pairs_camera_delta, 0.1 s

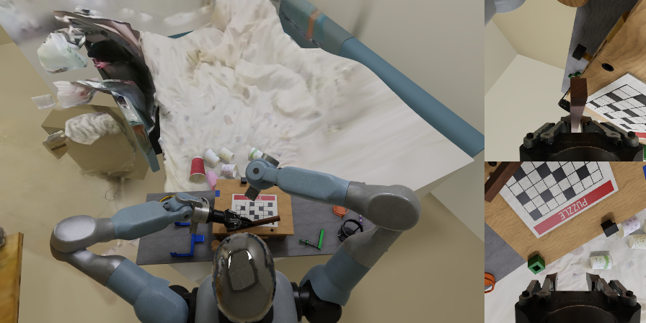R 100 64 1102, 14 8 99, -84 -52 16, 42. L 40 252 1095, 93 25 26, -14 -41 90, 14. Camera 1296, -2 -56 -83

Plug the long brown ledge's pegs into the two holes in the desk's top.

R: position x=+9 y=-23 z=+41 rotation rx=+5.7 ry=-5.7 rz=-15.0 grip=+40 | L: position x=-2 y=+4 z=-3 rotation rx=+16.2 ry=+0.8 rz=+6.8 grip=-14
